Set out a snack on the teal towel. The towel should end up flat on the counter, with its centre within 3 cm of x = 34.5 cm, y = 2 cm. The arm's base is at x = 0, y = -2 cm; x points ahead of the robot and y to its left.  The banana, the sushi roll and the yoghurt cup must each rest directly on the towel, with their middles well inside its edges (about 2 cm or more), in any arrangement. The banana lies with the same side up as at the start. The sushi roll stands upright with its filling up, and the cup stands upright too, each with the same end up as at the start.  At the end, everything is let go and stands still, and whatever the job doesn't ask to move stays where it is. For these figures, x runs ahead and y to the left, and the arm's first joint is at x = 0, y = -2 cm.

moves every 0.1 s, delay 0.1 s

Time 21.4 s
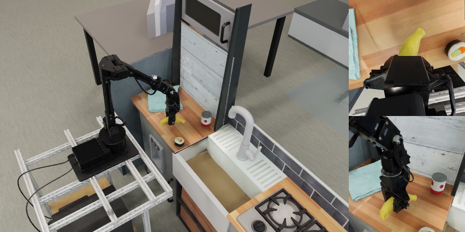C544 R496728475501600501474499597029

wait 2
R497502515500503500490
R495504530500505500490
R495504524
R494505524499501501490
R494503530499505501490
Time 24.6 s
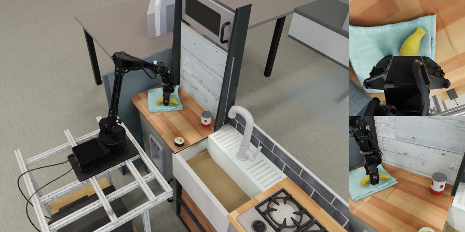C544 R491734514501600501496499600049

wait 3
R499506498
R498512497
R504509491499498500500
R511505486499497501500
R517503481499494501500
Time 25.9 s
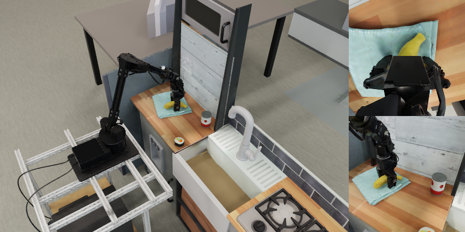C544 R503736504503600503474498597049

R526503475499494501500
R526503475499494501500
R520503478498495502500
R514503482499497502500
R508488490
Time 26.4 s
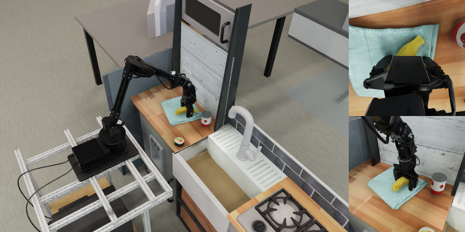C544 R515736495504600502461499592049

R504473494
R501465500
R501461503
R500476502
R501491500
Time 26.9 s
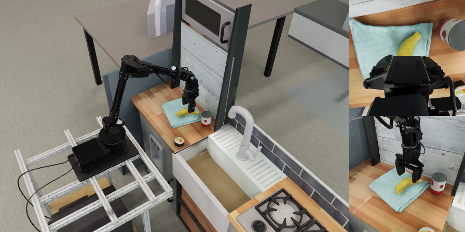C544 R515724494501600501462499593049

R500497498
R500498498
R500498498
R500498498
R500498499
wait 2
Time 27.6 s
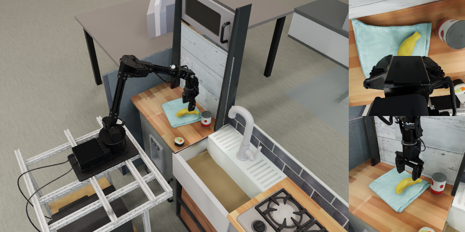C544 R515724494500600501462500593049

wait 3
R498501486500507500500
R496503473500514500500
R494502467500518500500
R494502467500519500500
R493501469500519500500
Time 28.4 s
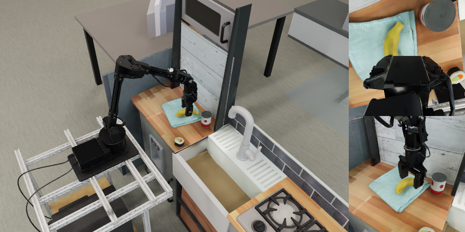C544 R512724483500600500483500598049

R492502470500519499500
R493502469500519499500
R493502468500518500500
R492503469500518500500
R492503470500519500500
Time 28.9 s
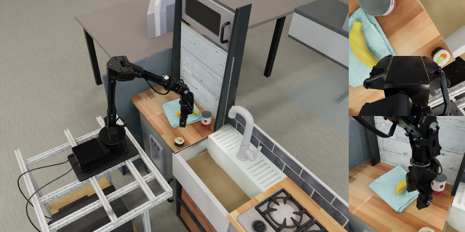C544 R508725468500600501516499599049

R495502481500511500500
R497502484500510499500
R496503484500511499500
R495504482500511500500
R497503486500508500500
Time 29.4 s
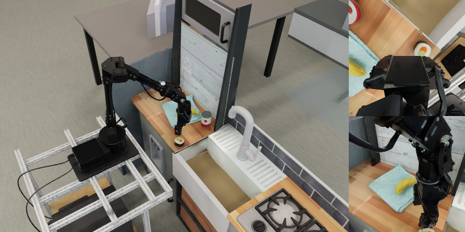C544 R505726459500600501535499594049

R497504489500506500500
R498504492500505499500
R497505493500505500500
R497506493500504500500
R498506492500504500500
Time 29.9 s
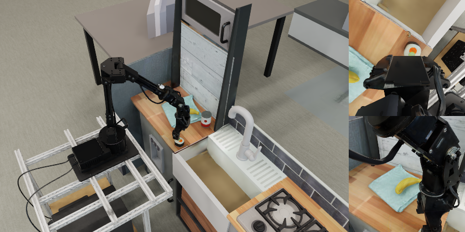C544 R504727455500600501542499591049

R497506493500505500500
R498504495500503500500
R499503497
R499503498
R499503498
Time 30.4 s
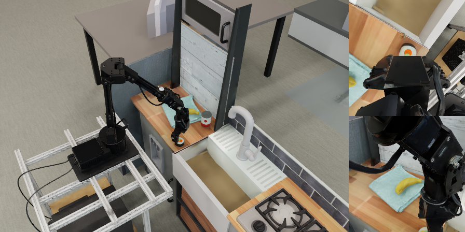C544 R504728453501600500545499589049

R499502498
R499502499
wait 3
R500508499
R500516499
R499518499
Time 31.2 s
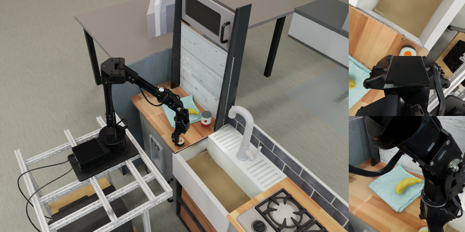C544 R505730453503600501545498589049

R498519499
R499515499
R498512500
R499507500500501501478
R499503500500500501478
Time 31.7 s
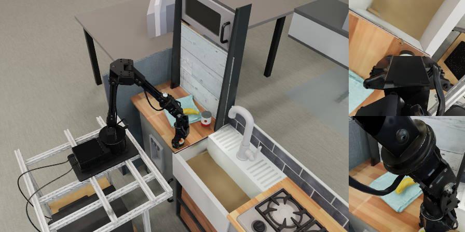C544 R504737452502600500546499589039

R500501500500500500488
R500501500500500500494
R499501501500500500494
R500500500500500500494
R501489500500500501504
R503479501
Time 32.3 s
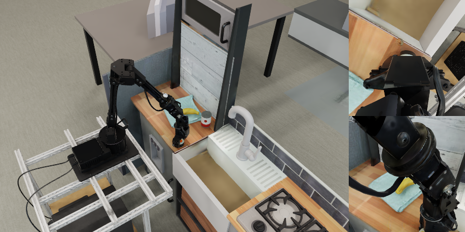C544 R504737452501600500546500589033

R503475501
R505472501
R503482501
R503493501
R501497500
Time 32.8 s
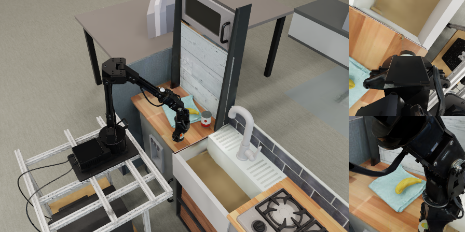C544 R504729453500600500546500589033

R501497500
R502497500
R502497501
R501498501
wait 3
R500486506
R498472511
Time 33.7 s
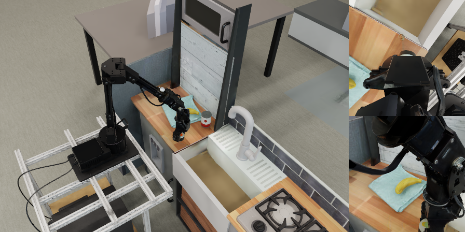C544 R504727453498600500547500588033

R499467525
R497469538
R496482541
R496494539500498498500
R494500533
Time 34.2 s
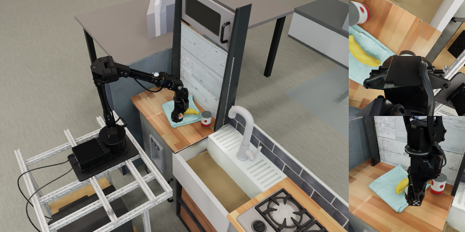C544 R503714469502600502549497587033

R494501533
R495503535
R495504535
R495508534
R495513534
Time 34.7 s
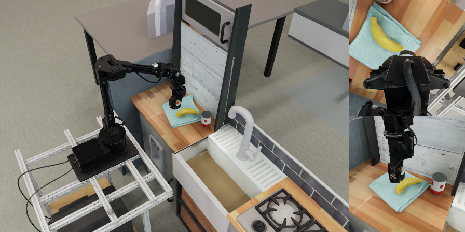C544 R501714486502600503549497587033

R495515533
R495522529
R497526525
R497526519
R498517512
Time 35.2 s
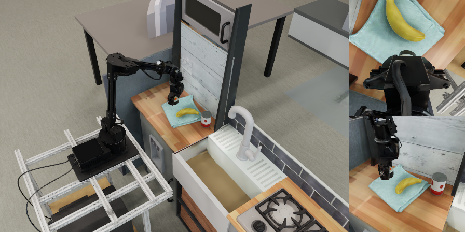C544 R499723499501600502548498588033

R498516506
R498517504
R497518502
R496515501
R496513500
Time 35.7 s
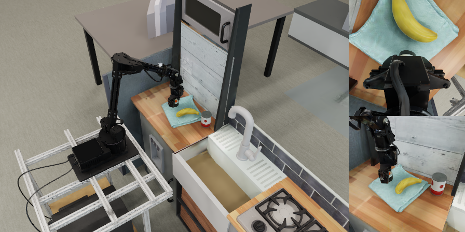C544 R499729501502600502547497588033

R497510501
R498510499
R498511499
R499511498
R499510498
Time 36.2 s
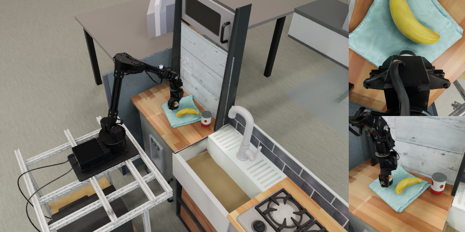C544 R499732502502600502547497588033

R499507498500500501517
R498505498500499501517
R499505498499499500511
R499504499
R499504499
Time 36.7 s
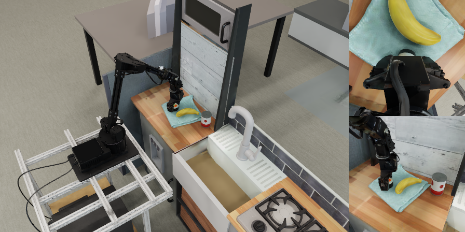C544 R499733501502600502547497588049

R499504499
R499503499
hold
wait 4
R501484501
R502469502
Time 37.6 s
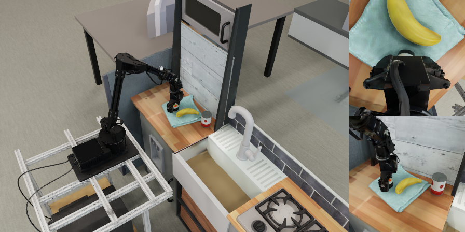C544 R498734501500600501547499588049

R509464497500499498500
R517461493500498495500
R523472485498495493500
R529483479498495492500
R526488480498497493500
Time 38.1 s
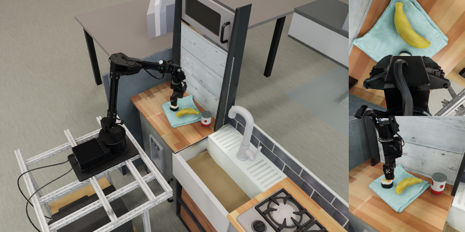C544 R506721496507600498541499591049

R526494481499497493500
R526499482499496493500
R524500483498497494500
R517499488499498496500
R514498491499498496500
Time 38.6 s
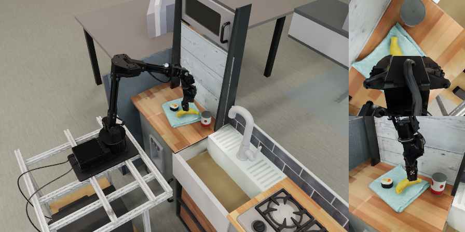C544 R516719488517599496535498594049

R514498491499498496500
R513499491499499497500
R510499493499499497500
R509498494
R509498494500499498500
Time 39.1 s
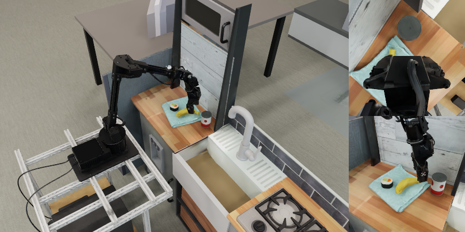C544 R520720484521598495533498595049

R509498495500499498500
R509498495499499497500
R507498495
R505498497
R503498499
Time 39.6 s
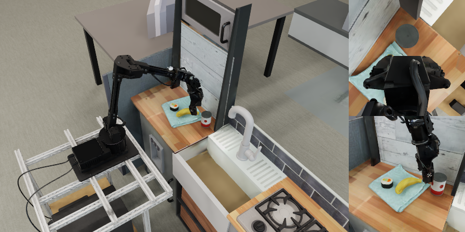C544 R523720482523597494532498595049

R503498500
R503498499
R502498499
R502498499
R502498499
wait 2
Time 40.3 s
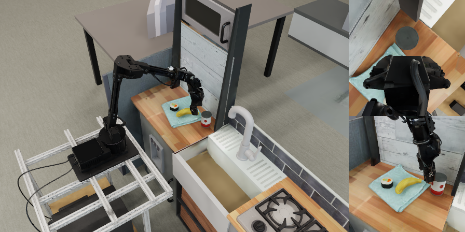C544 R524719482524597494531498595049

hold
R504503499
R508506499
R512512497
R515517495
R515519494
R513519495
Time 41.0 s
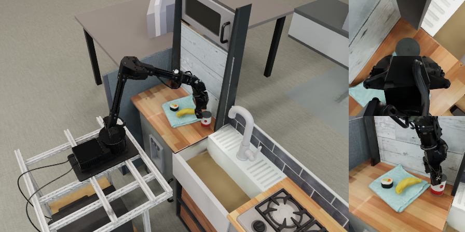C544 R530725480525597494531498595049

R509515497
R507511498
R504506499501500501482
R501502500501500500482
R500501500500500500490
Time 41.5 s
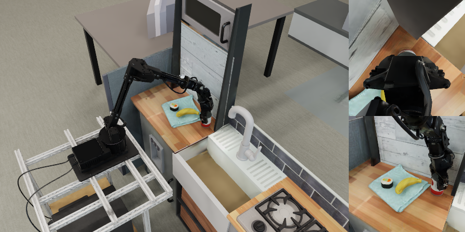C544 R534729479525597493530499595042

R499501501500500500490
R499501501501500501490
R499489502
R499478501
R499474504
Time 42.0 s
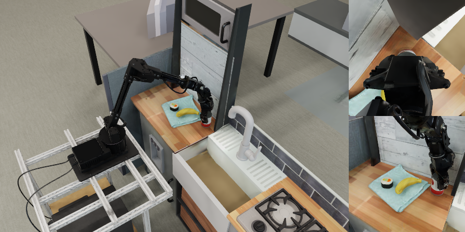C544 R533727479523597493530500596042

R499472508
R498482507
R499493503
R498498503
R498498502
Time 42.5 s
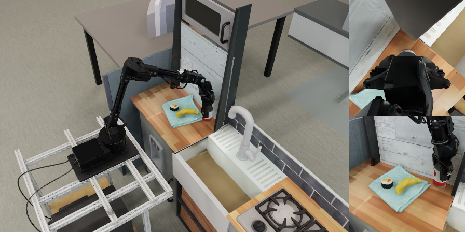C544 R534720479524597493531499595042

R498498503
R498499503
R498498502
R499499502
hold
hold
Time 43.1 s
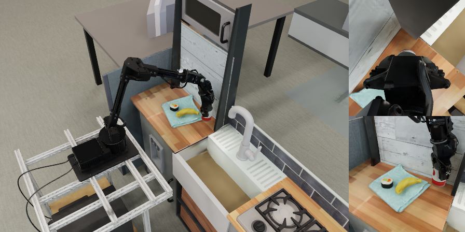C544 R534720479524597494531499595042

hold
R496485505499498500490
R493471510500496500490
R488474519501493498490
R482483525501492498490
R477490527500491500490
R477496528499490500490
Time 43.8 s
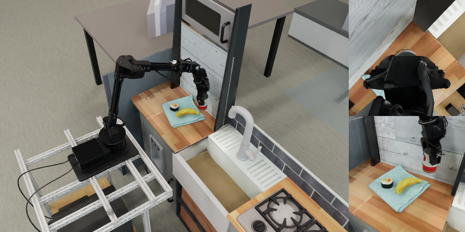C544 R527709489525597497519498598042

R477501528499491500490
R477503528499492501490
R486503517499495500490
R488512514500495500490
R486522517499493500490
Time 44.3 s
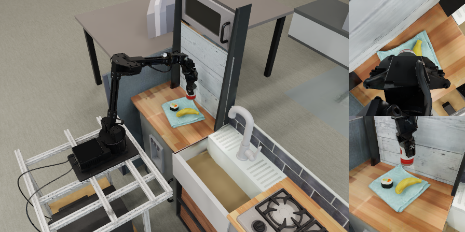C544 R517710501524597501507498600042

R485525519499493500490
R487520516499494500490
R493521507498496500490
R498520503499497500490
R498520501
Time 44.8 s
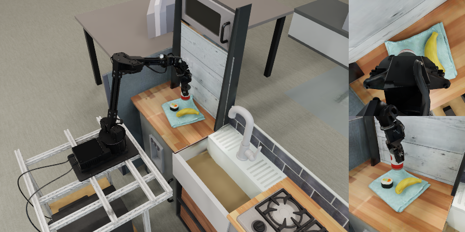C544 R513718509525597504499497600042

R498517500498498500490
R498514500
R499512500
R499511500
R500511499
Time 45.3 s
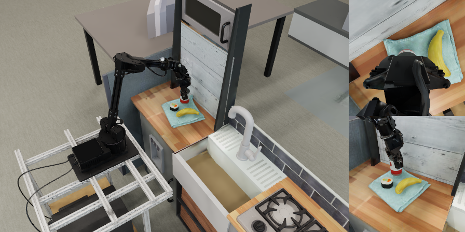C544 R512723510525597503497497600042

R500511499
R500512498
R499509498499499500514
R500506498499499500509
R500504498499499500506
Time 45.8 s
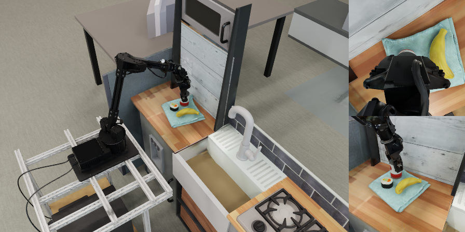C544 R512726510525597503497497600049

R500504498
R500504498
R500504499
R501503499
R501502499
hold
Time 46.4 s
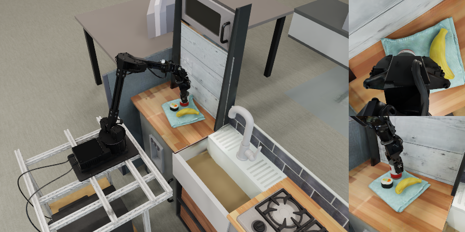C544 R512726510524597503496498600049

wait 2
R500485501
R501469501
R500463501
R500457503
R491466496
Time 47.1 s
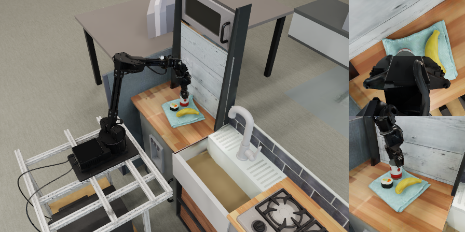C544 R512716508524597500497501600049

R482473491
R481484490
R486493493
R490497495
R491497496
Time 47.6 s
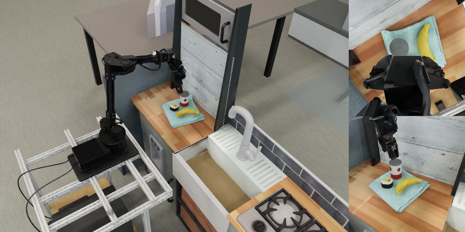C544 R505709505525597501495500600049

R492496497
R492497496
R493497496
R494497498
R496497499
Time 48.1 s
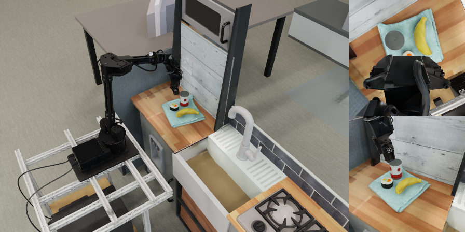C544 R502709502524597500495501600049

R498498501
R499497501
R499497501
R499497501
R499498501
R499498501
hold
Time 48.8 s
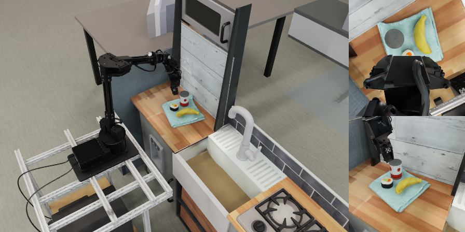C544 R502709502524597501495500600049

hold
hold
hold
hold
hold
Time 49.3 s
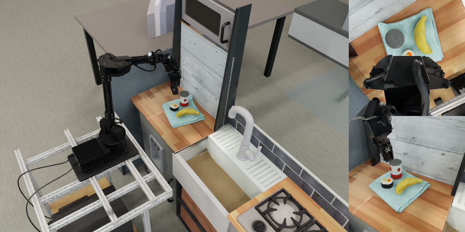C544 R502709502524597501495500600049

hold
hold
hold
hold
hold
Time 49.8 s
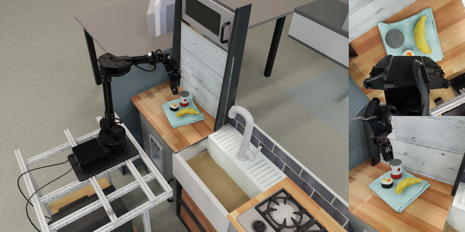C544 R502709502524597501495500600049

hold
hold
hold
hold
hold
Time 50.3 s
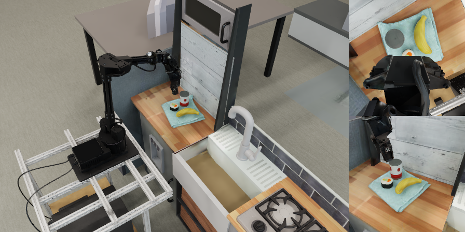C544 R502708502524597501495500600049

done
